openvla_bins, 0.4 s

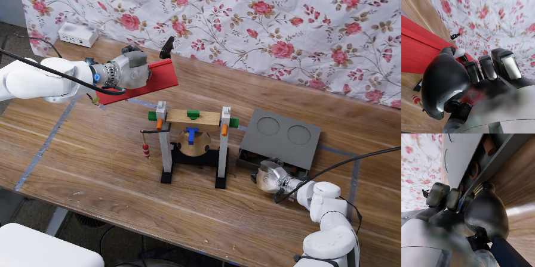R 223 137 1463, 18 -1 98, 89 42 -16, 38, tips -1 -148 240, 0 -198 242, 9 -149 145, 31 -152 138, 49 -153 126. L -189 -179 1226, -18 -34 92, 96 -27 8, 18, tips -31 157 224, -30 186 222, -17 159 128, 3 162 122, 21 171 111. Camera 1311, 0 -56 -83

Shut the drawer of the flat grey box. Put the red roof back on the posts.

135 112 139 128 128 128 83 128 128 128 128 128 128 128 128 128 128 128 128 128 128 128 191 146 80 134 142 162 24 128 128 128 128 128 128 128 128 128 128 128 128 128 128 128
